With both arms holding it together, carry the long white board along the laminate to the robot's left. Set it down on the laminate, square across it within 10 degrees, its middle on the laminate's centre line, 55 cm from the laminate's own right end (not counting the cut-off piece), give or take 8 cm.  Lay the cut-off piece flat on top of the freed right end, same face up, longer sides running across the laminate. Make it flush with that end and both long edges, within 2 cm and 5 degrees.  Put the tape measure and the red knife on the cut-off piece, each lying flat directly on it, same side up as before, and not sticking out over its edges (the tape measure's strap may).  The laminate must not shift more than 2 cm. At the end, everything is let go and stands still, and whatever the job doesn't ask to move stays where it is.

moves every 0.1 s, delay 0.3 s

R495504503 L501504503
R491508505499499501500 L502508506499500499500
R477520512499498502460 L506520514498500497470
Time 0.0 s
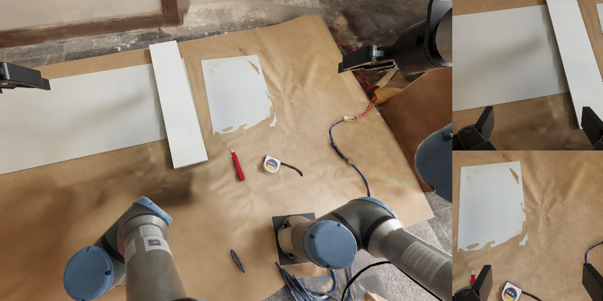C570 R579585332493587550599503510087 L403587316498588547600497509088

R468529518498496504460 L509529520496499496470
R455540524498495505462 L512539528495499494472
R452543527497495505480 L513542531495499494489
R448546528497495505500 L514546533495499493500
R448546528497495505500 L514546533495499494500
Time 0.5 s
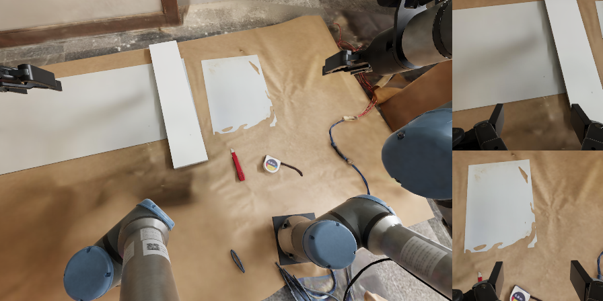C570 R568594338487587548599507514051 L406596323502590544599493510058

R448546528497495505500 L514546533495499494500
R448547528497495505500 L514546533495499494500
R448547528497495505500 L514546532495499494500
R448547528497494505500 L514545532494499494500
R448546528497494505500 L514545532494500494500
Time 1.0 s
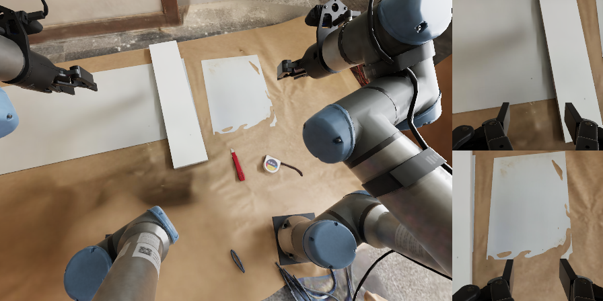C570 R545615352477587542597516521047 L412617338510592537598484512059

R449546528497494505500 L514545533495499493500
R448545528497495506500 L514545534495499493500
R448545529497495506500 L514544533495499494500
R448545529497495505500 L514544533495500494500
R448545528497494505500 L514544533495499494500
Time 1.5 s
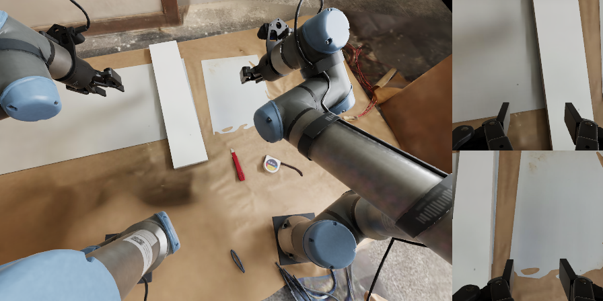C570 R521636364466587536593525529047 L418638352519594529596475516059

R447545528497494505500 L514545534495499493500
R448546528497494506500 L514544534495499494500
R448546528497495505500 L514545533495499494500
R448546528497495505500 L515545533495499494500
R447546528497495505500 L515545533495499493500
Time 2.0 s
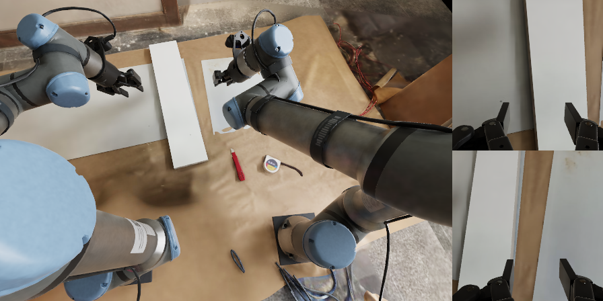C570 R498656377456585528587534535047 L424658367528594522593468519059

R448546528497495505500 L514544533495499493500
R452543526498495505500 L513541531495499494500
R456539524498495505500 L512538529496499495500
R466530518498496504500 L510529522497500496500
R474523514498497502500 L508523517498500497500
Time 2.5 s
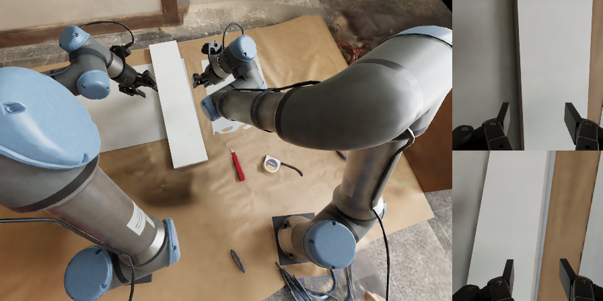C570 R475676390447582521581543540047 L431678382537592514589461524059

R486513507 L504512509
R493508504 L503507505
R498503500 L501501502
hold
hold
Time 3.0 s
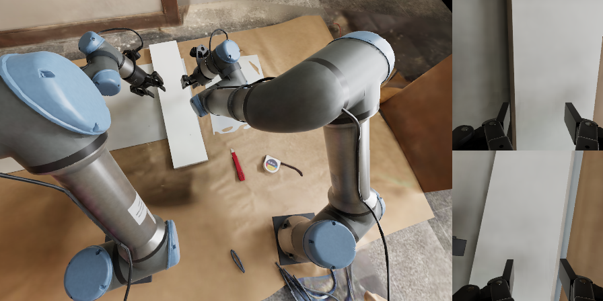C570 R464686396443581517578546542047 L433687388540591512587458525059

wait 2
R499504500 L501504500
R499506500 L501507501
R497514499 L503515501
R495520499 L505521501
R494523499 L507523501
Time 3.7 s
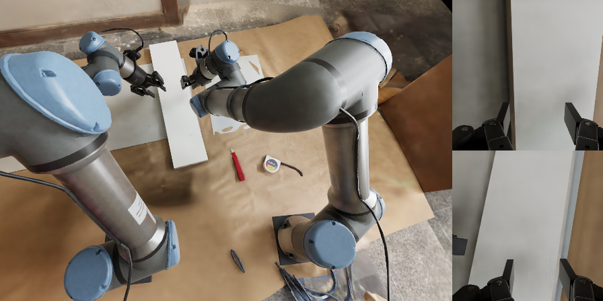C570 R464687396443581517578546542047 L434688389540591512587458525059

R494520499 L507521501
R495513499 L506515500
R495509499 L506510500
R496504499 L504505500
R497502499 L503504500
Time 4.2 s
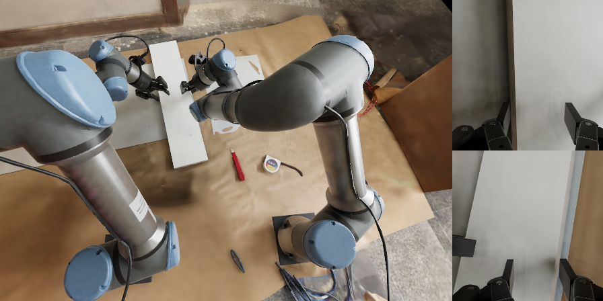C570 R462695395443581517578546542047 L436697390540591512587458525059

hold
hold
hold
hold
R499501500
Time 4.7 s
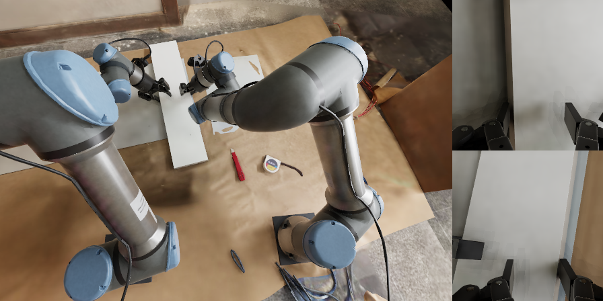C570 R461696395443581517578546542048 L437698390540591512587458525059

R498501500 L502500500
R497500499 L503500500
R496499499 L504499500
R496497499 L504497500
R496494499 L504495500
R496488498 L504488500
R496481499 L504482500
R495475499 L503476501
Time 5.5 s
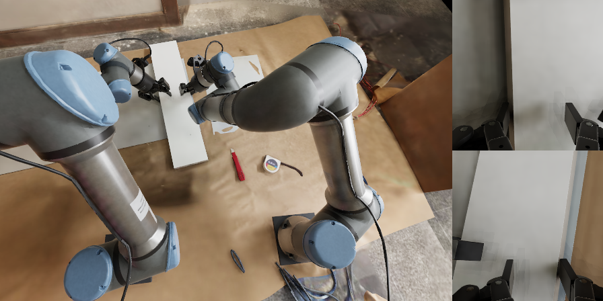C570 R461697395444581517579546542048 L437698390540591512587458525059

R495474499 L503475501
R495475499 L503477502
R495478499 L503480502
R495485499 L503487501
R495490499 L503492501
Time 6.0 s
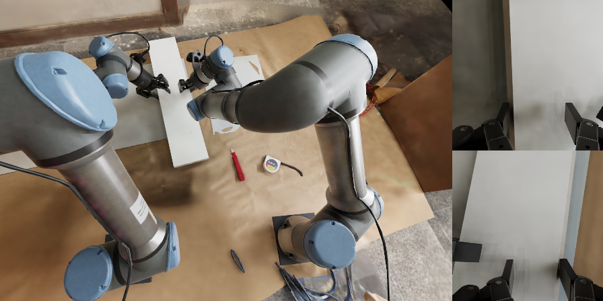C570 R461689395444581517579545541048 L438690389540591511587458526059

R495494499 L503496501
R495494499 L503497501
R495494499 L503497501
R495494498 L503497501
R495494498 L503497501
R495494499 L503497501
R495494499 L503497501
R495494499 L503497501
R495494499 L503497501
R495494499 L503497501
R495494498 L503497501
R495494498 L502497501
R492494498 L499497500
R489494497 L496497499
R482494496 L490497498
R478496495 L486497497
R469497493 L477497495
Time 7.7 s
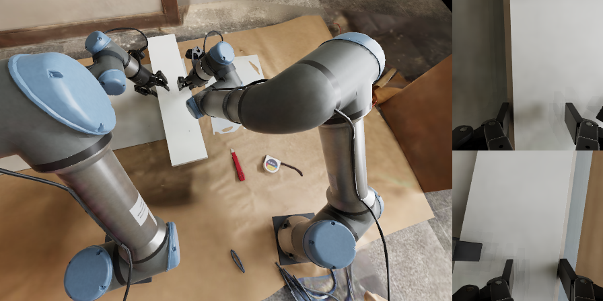C570 R460687395444581517579546541048 L436688390540591512587458525059

R463497491 L471497493
R453497489 L461497490
R447497487 L455497489
R438497485 L445497487
R432496483 L440497487
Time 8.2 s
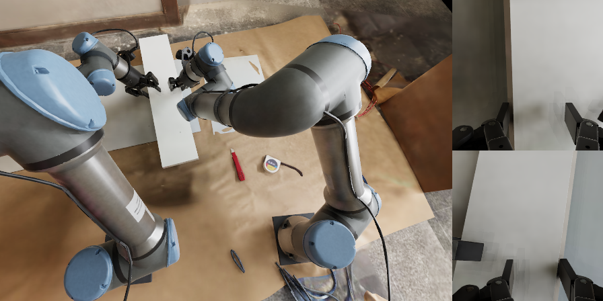C570 R448686393444581517579546541048 L424688387540591512587458525059

R425496482500500502500 L432497486
R421497481 L428497485500501499500
R418497480 L425498484
R416497480 L424499483
R417496480501500500500 L425499483
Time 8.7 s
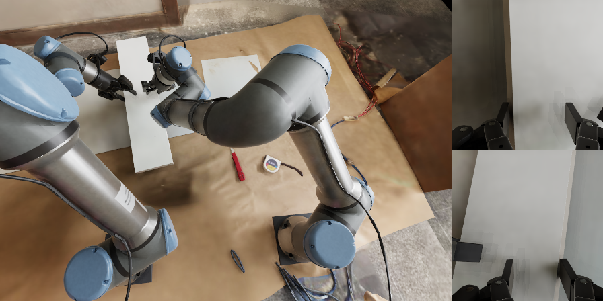C570 R418686386443581518579546541048 L395687381540591512587458525059

R418497480 L425500483500501500500
R423496480 L430500484
R426497481 L433500485
R434496483500500501500 L441500487
R440496484 L447500488500501499500
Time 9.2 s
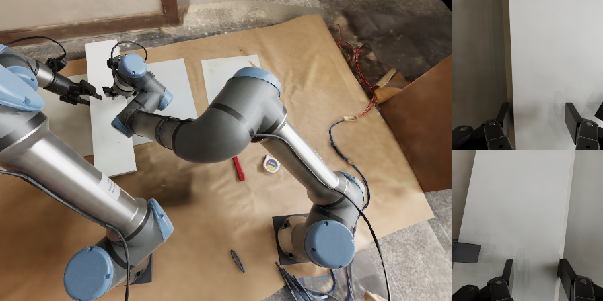C570 R383687379444581519579545541048 L360687373540591511588459524059

R450497486 L457500490
R456497487 L463500491
R466496490 L473500493
R472496491 L479500494
R480496493 L488500497
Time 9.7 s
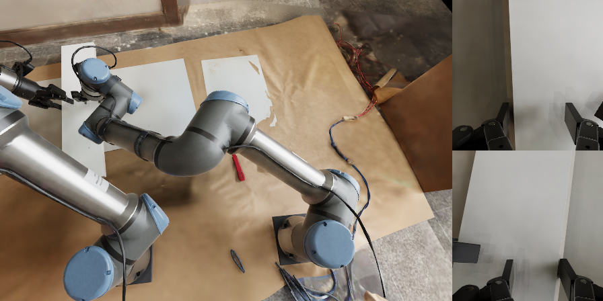C570 R358687374444581519579545540048 L335687368540591511588458524059

R485496494 L492500498
R491496495 L498500499
R493496495
R496496496 L503500500
R496496496 L503500500
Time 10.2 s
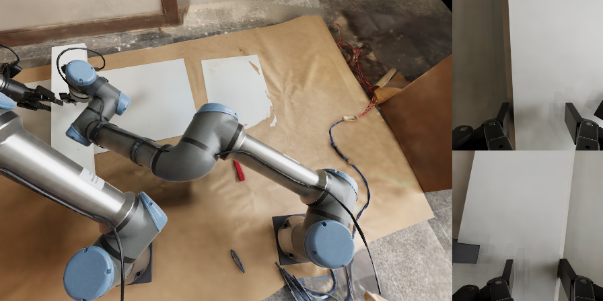C570 R351687372444581519580545540048 L328687367540591511588458524059

R496496496 L503500500
R496495496 L503500500
R496495496 L503500500
R496496496 L503500500
R496495496 L503500500
